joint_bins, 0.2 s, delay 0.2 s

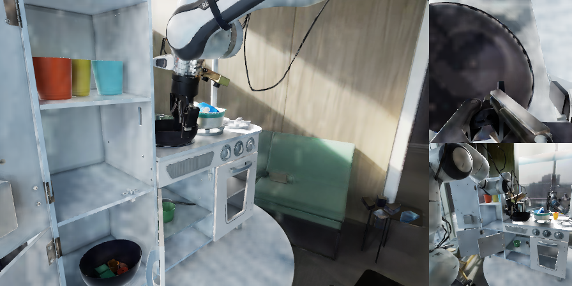R joints 9 9 -3 -106 -4 127 -73, 655 58 503, 21 -5 -98, -96 17 -22, 55. Camera 46 472 672, 72 -64 -27, -66 -75 4

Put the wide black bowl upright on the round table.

128 128 128 128 128 128 128 88
